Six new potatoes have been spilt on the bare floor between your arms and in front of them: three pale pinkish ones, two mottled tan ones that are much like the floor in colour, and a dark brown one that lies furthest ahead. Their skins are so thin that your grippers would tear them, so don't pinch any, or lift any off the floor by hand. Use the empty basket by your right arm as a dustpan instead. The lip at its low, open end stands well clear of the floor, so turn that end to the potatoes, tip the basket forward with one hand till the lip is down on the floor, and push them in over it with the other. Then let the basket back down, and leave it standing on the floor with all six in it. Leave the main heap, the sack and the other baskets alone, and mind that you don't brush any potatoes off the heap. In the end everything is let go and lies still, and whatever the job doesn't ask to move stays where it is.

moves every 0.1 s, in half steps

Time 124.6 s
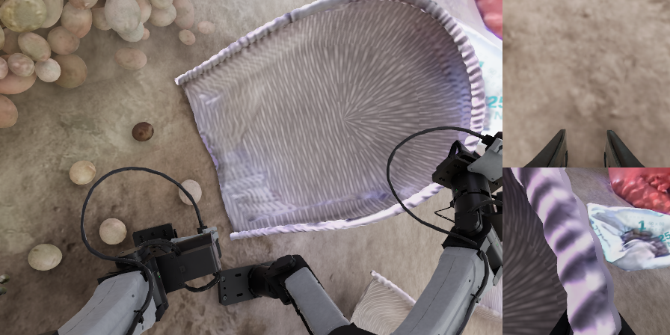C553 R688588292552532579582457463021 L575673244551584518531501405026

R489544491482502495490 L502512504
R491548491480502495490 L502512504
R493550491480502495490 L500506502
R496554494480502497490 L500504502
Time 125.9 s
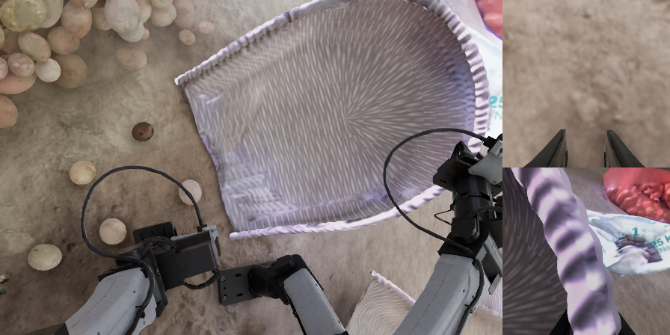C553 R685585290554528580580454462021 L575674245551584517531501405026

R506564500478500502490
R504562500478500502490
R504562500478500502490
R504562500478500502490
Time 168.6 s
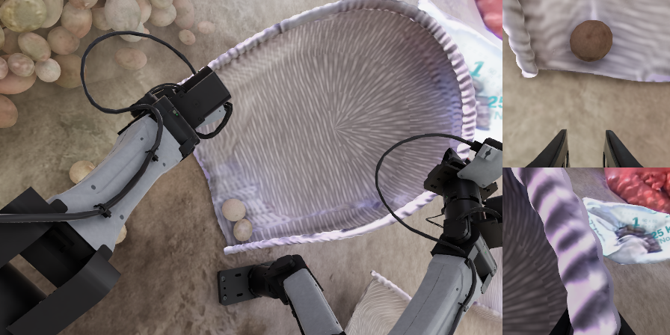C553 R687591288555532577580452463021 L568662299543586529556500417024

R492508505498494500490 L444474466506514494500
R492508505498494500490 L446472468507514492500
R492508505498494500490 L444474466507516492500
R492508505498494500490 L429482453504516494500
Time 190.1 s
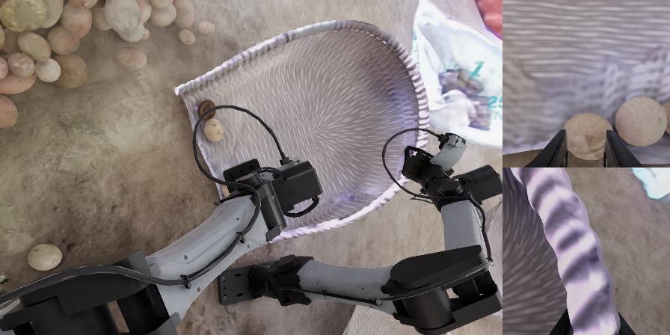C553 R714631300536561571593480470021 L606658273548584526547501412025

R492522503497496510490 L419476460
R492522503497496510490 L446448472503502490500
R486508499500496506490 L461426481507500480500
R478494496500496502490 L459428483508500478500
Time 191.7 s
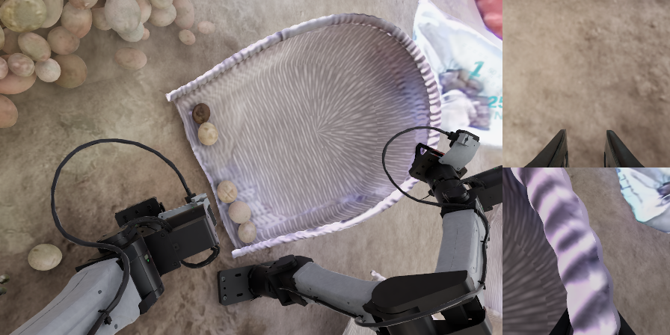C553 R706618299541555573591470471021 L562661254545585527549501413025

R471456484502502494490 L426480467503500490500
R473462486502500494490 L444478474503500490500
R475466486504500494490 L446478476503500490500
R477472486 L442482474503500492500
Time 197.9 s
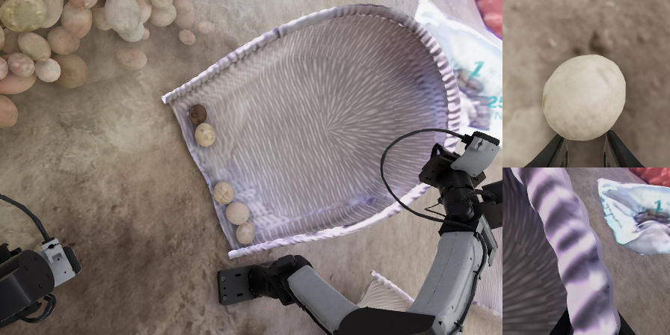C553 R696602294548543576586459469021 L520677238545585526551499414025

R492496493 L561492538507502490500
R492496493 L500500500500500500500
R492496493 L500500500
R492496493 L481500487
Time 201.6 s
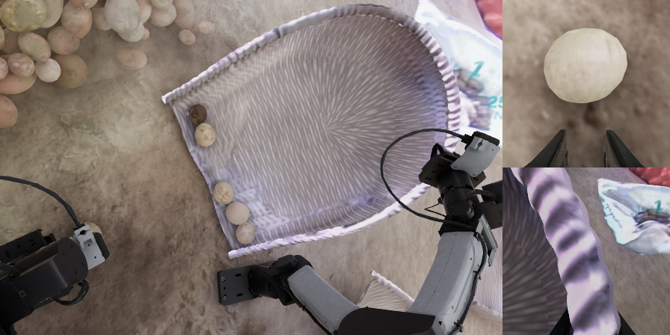C553 R696602294549543576586459469021 L530677242551581529551499414025

R492496493 L502472502522498465500
R492496493 L515486513518498473500
R492496493 L523492520513498481500
R492496493 L534488526511498487500
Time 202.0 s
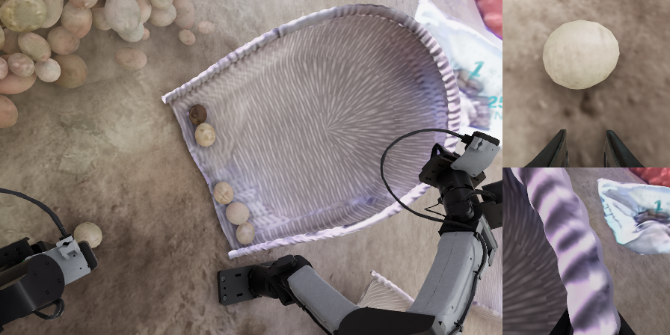C553 R696602294549543576586459469021 L529677242558574534551499414025

R492496493 L534490526509498491500
R492496493 L538490527507498492500
R492496493 L540490529
R492496493 L542492529502498498500
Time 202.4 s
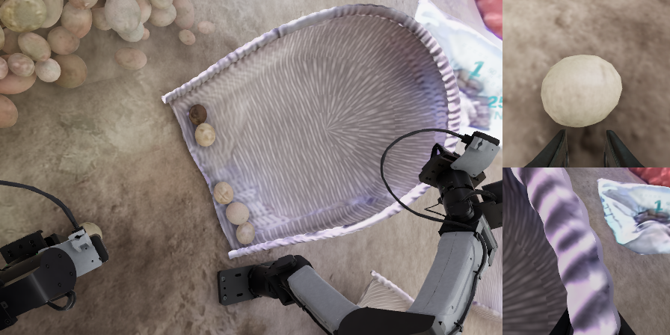C553 R696602294549543576586459469021 L534677245560572535552499414025

R492496493 L542492529
R492496493 L544492529
R492496493 L546494531502500500500
R492496493 L550494534
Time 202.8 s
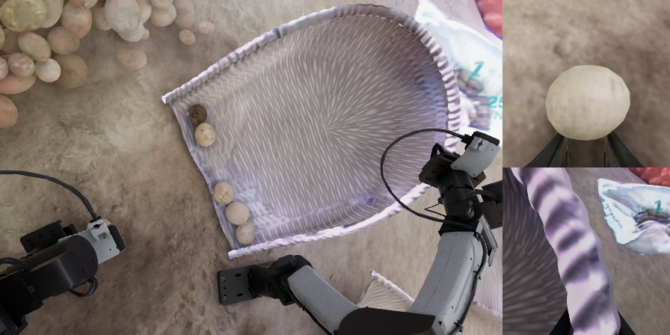C553 R696602294549543576586459469021 L540677249559573535552499414025

R492496493 L552494534
R492496493 L554496536
R492496493 L558498536
R492496493 L561498538
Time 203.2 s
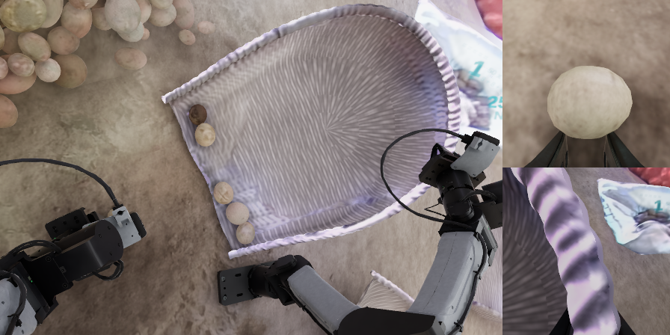C553 R696602294549543576586459469021 L548677254559572535552499414025

R492496493 L561500538
R492496493 L559502538
R492496493 L560502536
R492496493 L560504536
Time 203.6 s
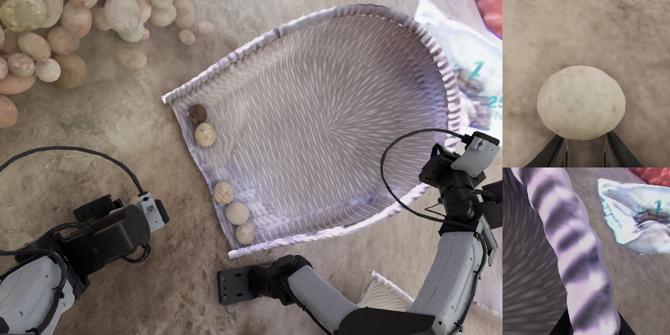C553 R696602294549543576586459469021 L558677259560572535551499414025

R492496493 L558506536
R492496493 L557506538
R492496493 L557506538
R492496493 L556508536
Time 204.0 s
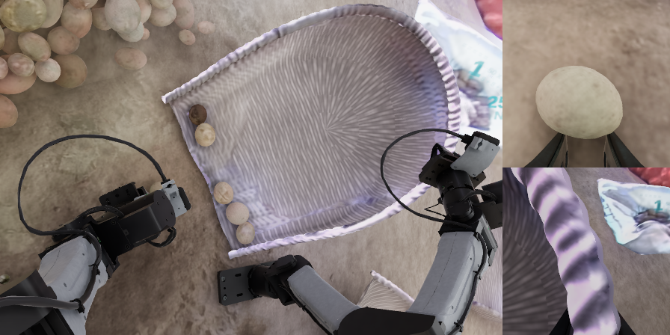C553 R696602294549543576586459469021 L567677265560571536552499414025

R492496493 L554508534
R492496493 L554508532
R492496493 L550510530
R492496493 L537508523
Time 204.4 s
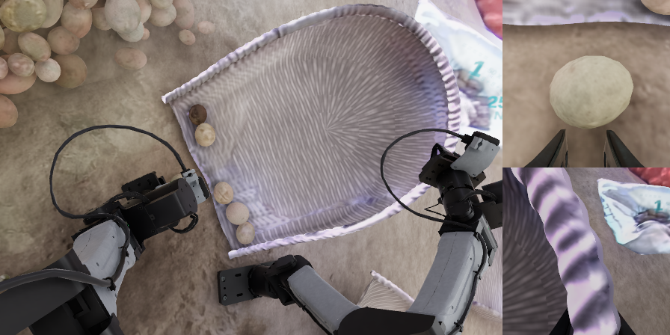C553 R696602294549543576586459469021 L576677270561571536551499414025

R492496493 L529510520
R492496493 L525510516
R492496493 L527510518
R492496493 L519510513
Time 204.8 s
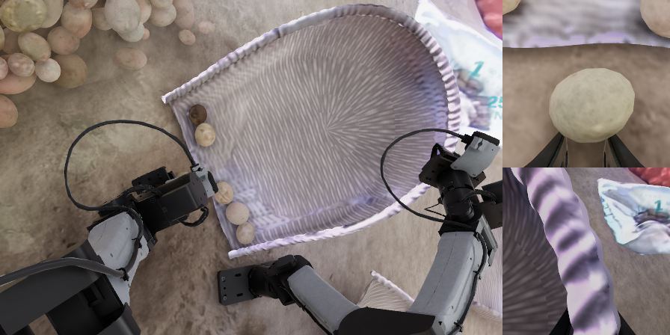C553 R696602294549543576586459469021 L580677273560571536552499414025

R492496493 L517510511
R492496493 L515510511
R492496493 L519508513
R492496493 L519508515
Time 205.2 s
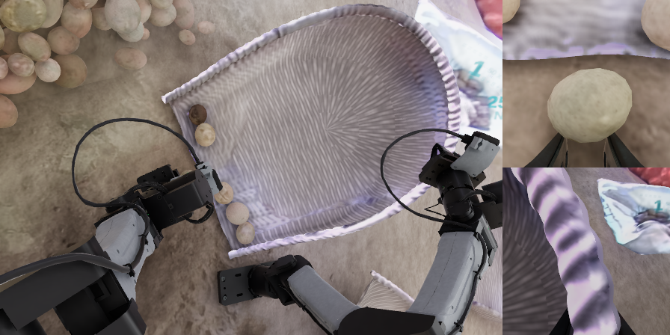C553 R696602294549543576586459469021 L582677274560572535551499414025

R492496493 L519510515
R492496493 L517510513
R492496493 L511510511
R492496493 L506510506
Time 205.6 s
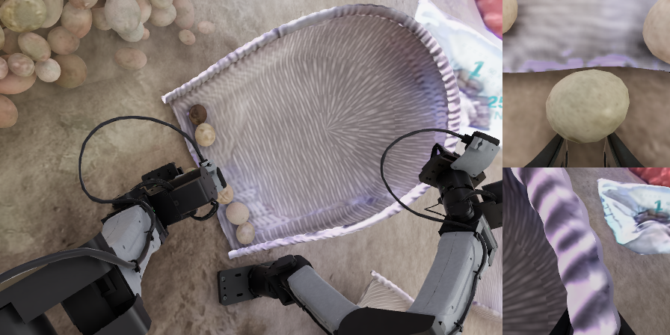C553 R696602294549543576586459469021 L583677275560572535551499414025

R492496493 L504508506
R492496493 L504508506
R492496493 L504510506
R492496493 L504510506
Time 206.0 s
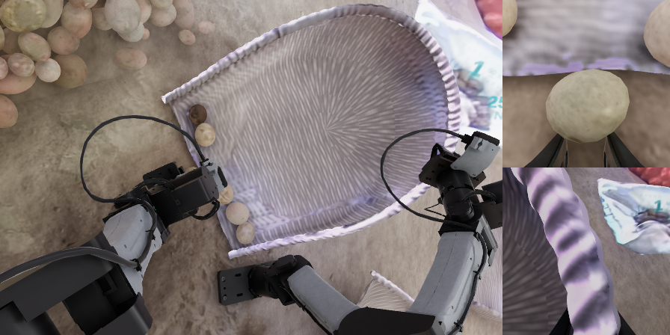C553 R696602294549543576586459469021 L584677275560572536551499414025

R492496493 L500508504
R492496493 L498508500
R492496493 L496508500
R492496493 L496508500
R492496493 L496508500
R492496493 L510490507495500510500
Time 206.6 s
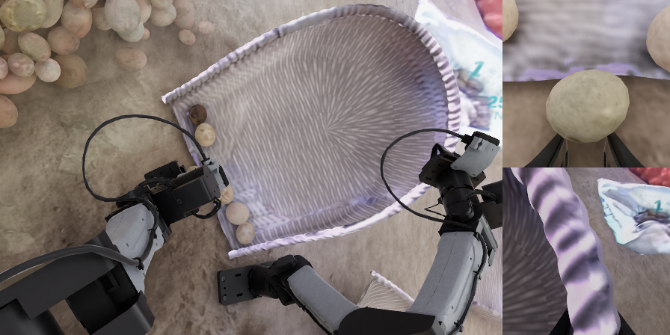C553 R696602294549543576586459469021 L585678276560572536552500414025

R492496493 L525472516491500517500
R494500496 L529462518489500519500
R498504496500502504490 L531452520491500515500
R516528503495504512490 L537444523498500506500
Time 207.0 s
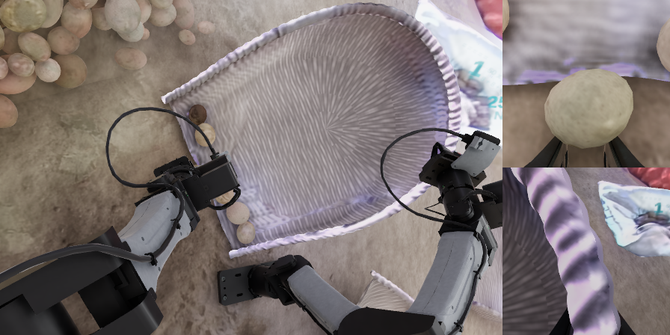C553 R695602295548542577586459469021 L585677277547584528552500415025

R533550512491502517490 L540436525500500500500
R547572519488502523490 L544434525505500490500
R553584518486504527490 L546430527509500485500
R539568509488504521490 L546434527511500481500
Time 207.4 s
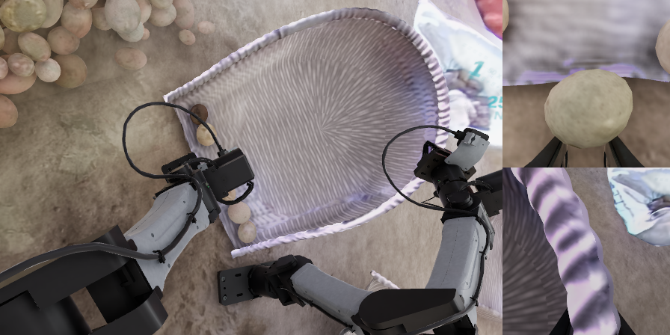C553 R703612298544551574589466471021 L586675277540588524552500415025

R534564508490502521490 L548434529513500479500
R533566510492502522490 L552436532514500477500
R533570510492500522490 L552436534514500477500
R534578508492502524490 L559424538514500477500
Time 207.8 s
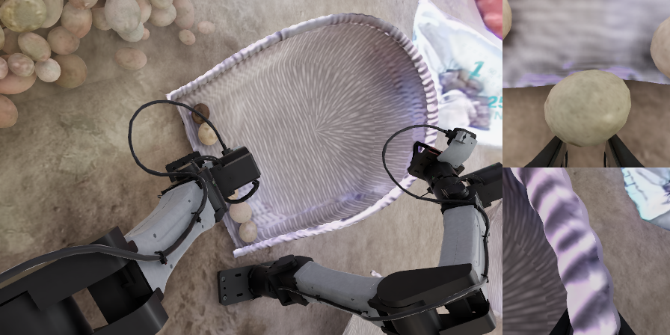C553 R708622301539557572592473472021 L587673277539589524552500414025

R532582506492502526490 L567414543514500477500
R524568502494502522490 L577400549518500471500
R516552499497502518490 L586386554523500463500
R504532496497502512490 L582394554525500462500
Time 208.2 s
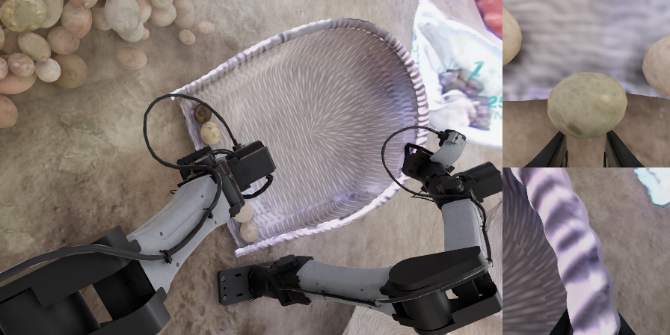C553 R712630302534561571594479473021 L591666280541588525552500414026

R500526496497502510490 L579392550525500460500
R498524496497502510490 L550408532518500469500
R498524496497502510490 L508422503512500477500
R498524496497502510490 L479418483511502481500
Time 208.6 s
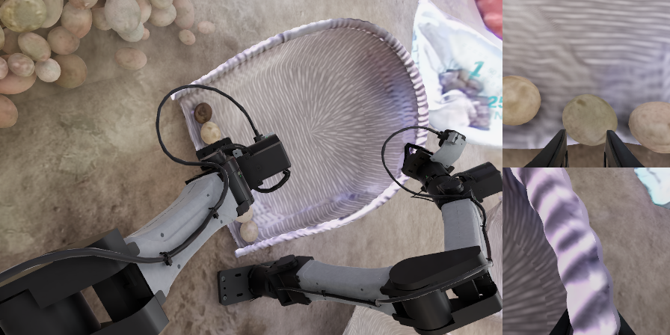C553 R712630302534561571594479473021 L596660283549582530552500414026

R498524496497502510490 L458412465511502481500
R500524496497502510490 L453394459512502479500
R498524496497502510490 L459386459514502475500
R498524496497502510490 L461394461514502475500
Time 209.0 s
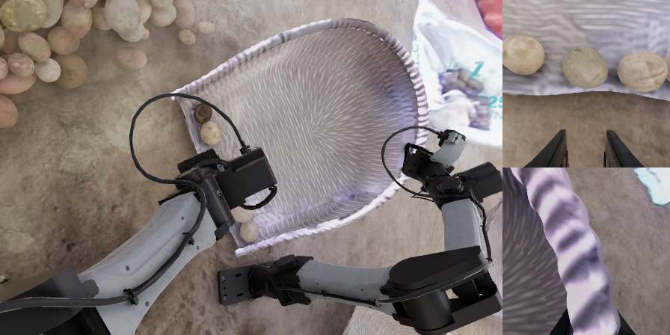C553 R712630302534561571594479473021 L586654275550581530551500414026

R498524496497502510490 L455406459512502477500
R498522496497502510490 L453414459512502479500
R498524496497502510490 L455418459511502481500
R498524496497502510490 L474424472511502481500
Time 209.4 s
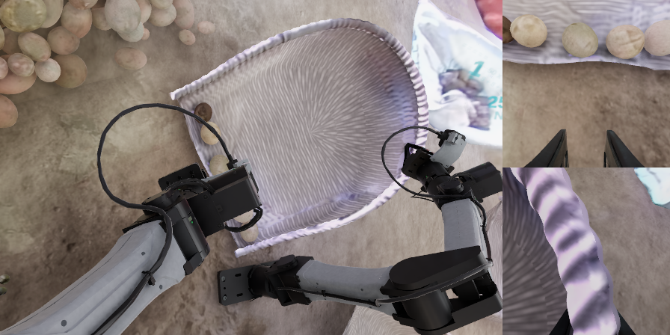C553 R712630302534561571594479473021 L577647268553579531550501414026

R498524496497502510490 L479430479509502481500
R498524496497502510490 L479440481509500483500
R498524496497502510490 L475446478507500484500
R498524496497502510490 L481444481507500484500
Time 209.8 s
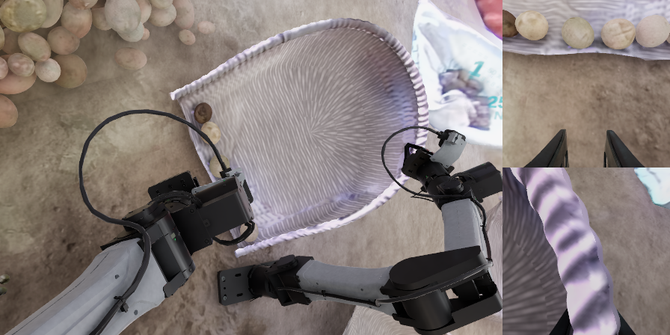C553 R712630302534561571594479473021 L572644265555577532550501413026

R498524496497502510490 L487444485507502484500
R498524496497502510490 L487450487507500486500
R498524496497502510490 L485456485507500486500
R498524496497502510490 L485460485505502488500
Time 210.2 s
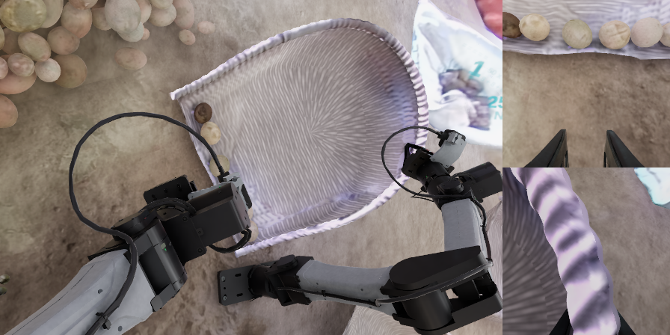C553 R712630302534561571594479473021 L570642263556576533550501413026

R498524496497502510490 L485458485505502488500
R498524496497502510490 L489456487505502488500
R498524496497502510490 L491460489505502488500
R498524496497502510490 L495464492505502488500
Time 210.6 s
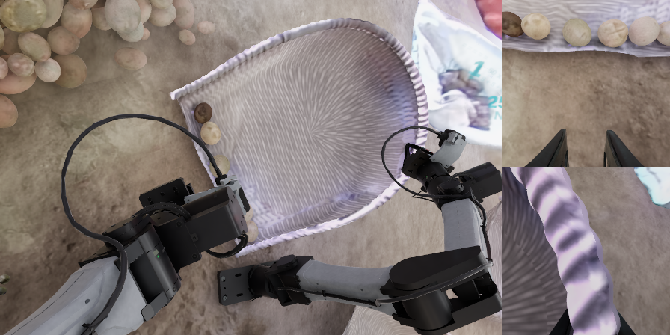C553 R712630302534561571594479473021 L569640262556576533550501413026

R498524496497502510490 L497468492505502490500
R498524496497502510490 L499468492505502490500
R498522496497502510490 L498466494505502488500
R498524496497502510490 L498466494505500488500
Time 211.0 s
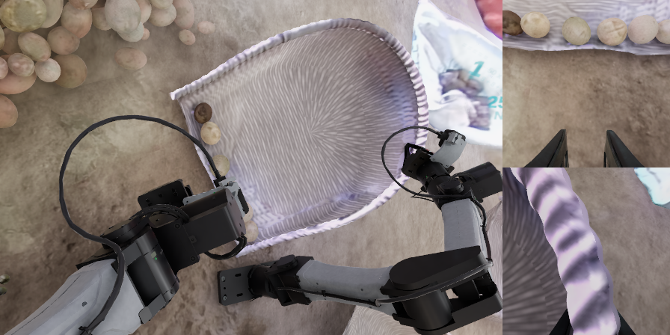C553 R712630302534561571594479473021 L568640261557575533550501413026

R498524496497502510490 L500468496505500490500
R498524496497502510490 L506478500503500492500
R498524496497502510490 L506490502
R498524496497502510490 L506496502
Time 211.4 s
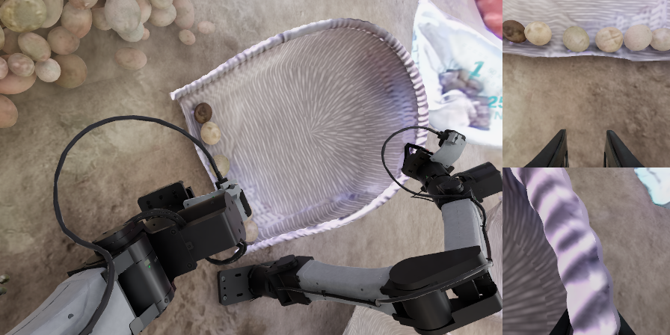C553 R712630302534561571594479473021 L568637261559573534550501413026

R498524496497502510490 L504498502
R498524496497502510490 L504498502
R498524496497502510490
R498524496497502510490
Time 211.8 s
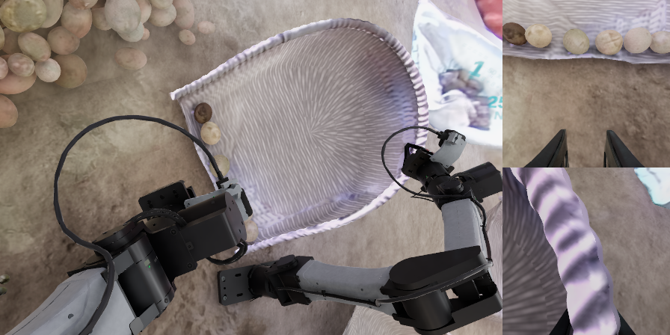C553 R712630302534561571594479473021 L568636261560572535550500413026

R498524496497502510490
R510542501497500512490
R522562508495498516490
R527578510494498522490
R527580510494498522490
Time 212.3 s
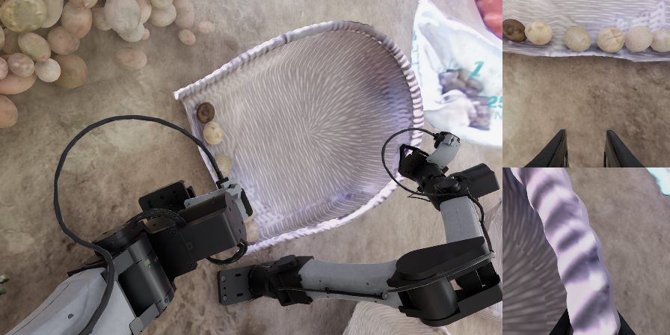C553 R716636303529563572595486474021 L568636261560572535550500413026

R522576508492500522490
R520572505492500522490
R516568503493500520490
R514564499491502519490
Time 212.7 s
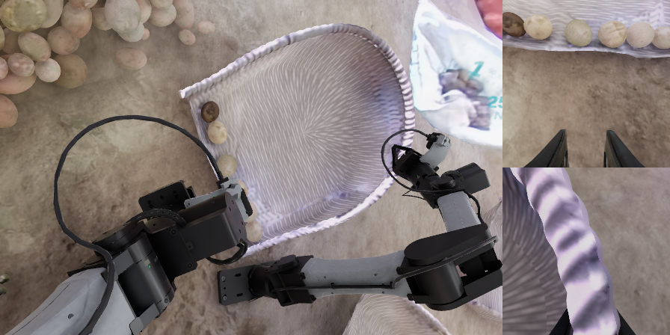C553 R719644304523566571597493475021 L568636261560572535550500413026

R510560497493502518490
R510562495495502518490
R507556492495502516490
R503554492497502514490
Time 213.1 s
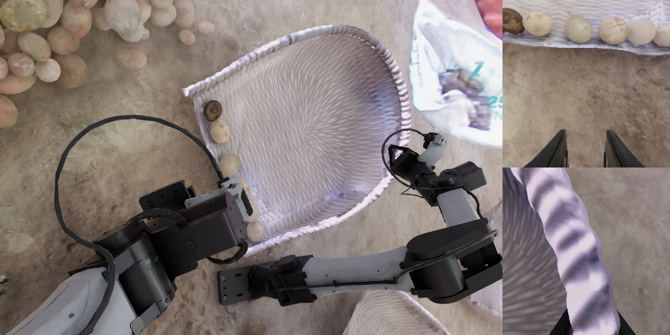C553 R720647305521568570597496475021 L568636261560572535550500413026

R501550492497502512490
R501550490497502510490
R501550490497502510540
R501550490497502510540
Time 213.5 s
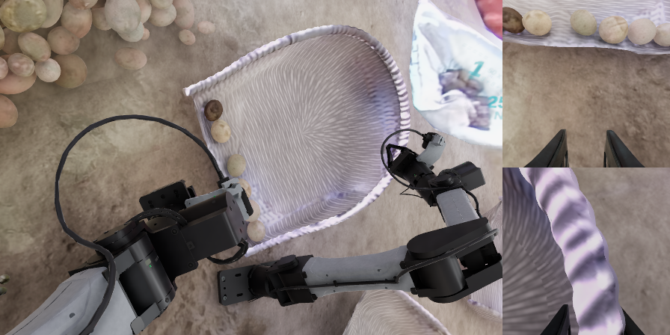C553 R719649306518569571597498478044 L568636261560572535550500413026

R503548490497504510536
R521524487498512506507
R527512486498514502500
R529512486496514500500
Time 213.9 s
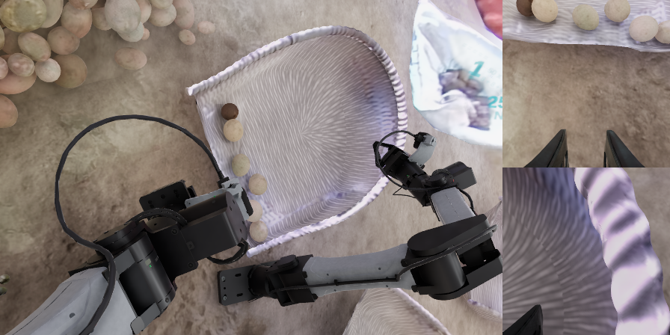C553 R716652306513569571598502481065 L568636261560572535550500413026

R527512488496514500500
R527512488496514500500
R524488476496514500500
R523464463496514498500
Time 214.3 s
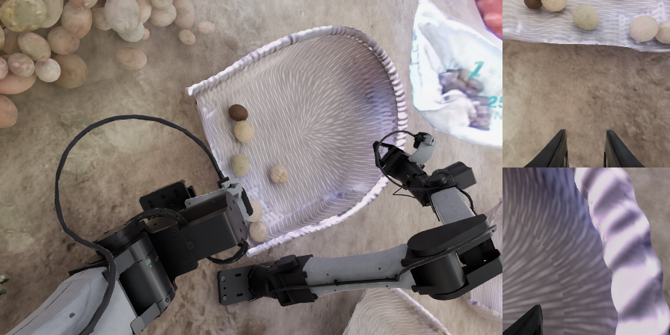C553 R716652306512569571598502481065 L568636261560572535550500413026

R517442453496514500500
R514418445496514498500
R516388445498512494500
R514372449501510492500
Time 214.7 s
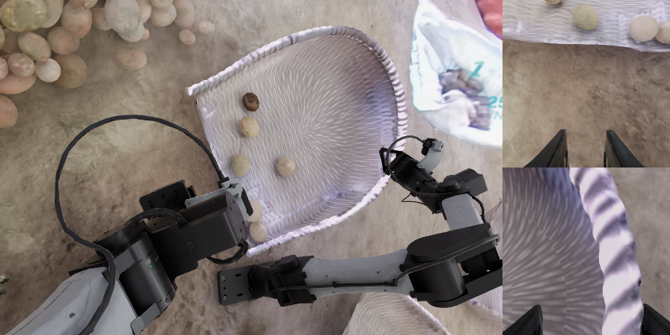C553 R716645300512571570598503479065 L568636261560572535550500413026

R508368446503510492500
R500372442500510496500
R497408452498510500500
R500440466498510500500
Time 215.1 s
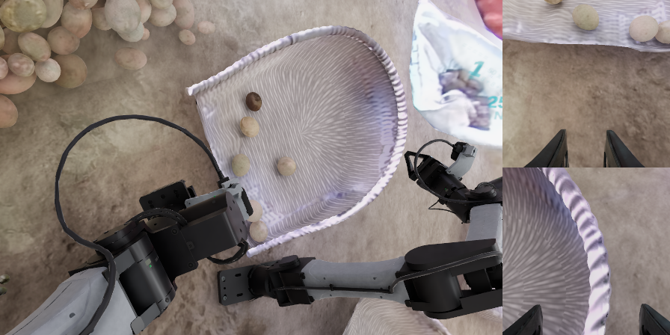C553 R716629295514569571598501479065 L568636261560572535550500413026

R500470476498508500500
R504480478498510500500
R509478481498510498500
R511476483500510496500
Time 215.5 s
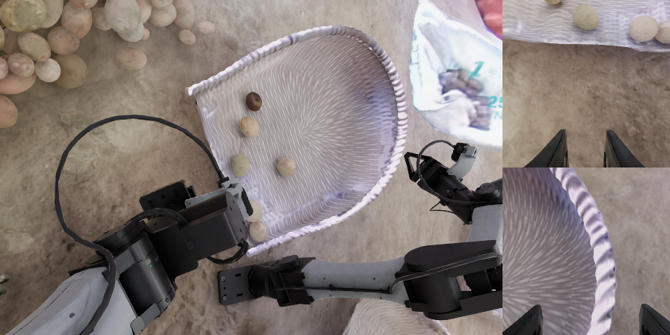C553 R715629294513570570598503479065 L568636261560572535550500413026

R513476485500510496500
R513476489500508494500
R511482493500506496500
R508492497
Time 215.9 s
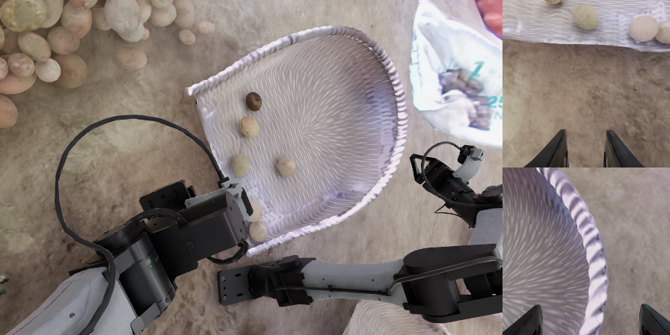C553 R716626293516569570597501477065 L568636261560572535550500413026

R504500498
R502504498
R502504500
hold
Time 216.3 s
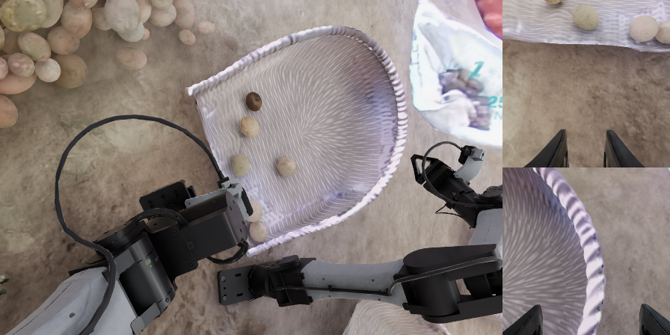C553 R717626293517570570597501475065 L568636261560572535550500413026

hold
hold
hold
hold
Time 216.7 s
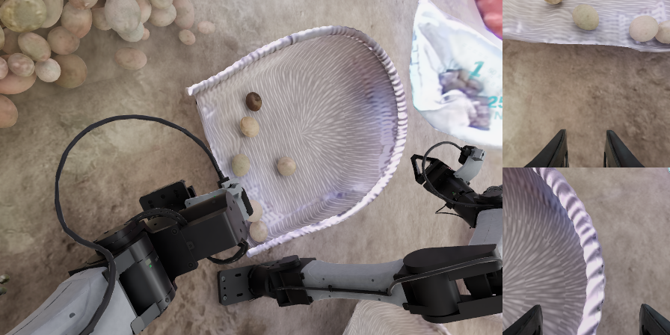C553 R717626293517570570597501475065 L568636261560572535550500413026

hold
hold
hold
hold
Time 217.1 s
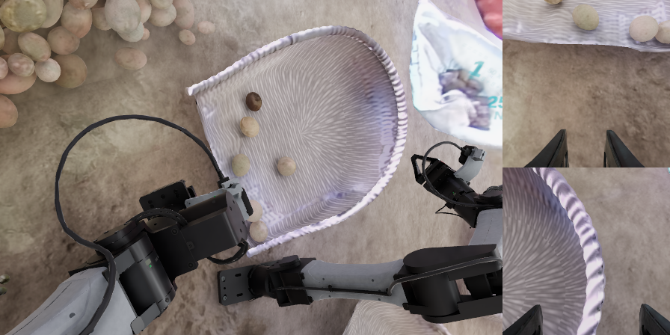C553 R717626293517570570597501475065 L568636261560572535550500413026

hold
hold
hold
hold
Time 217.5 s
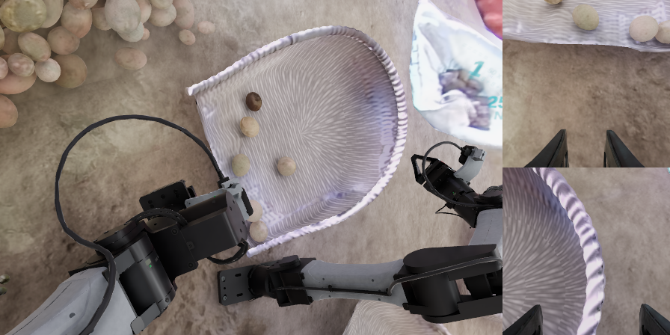C553 R717626293517570570597501475065 L568636261560572535550500413026

done
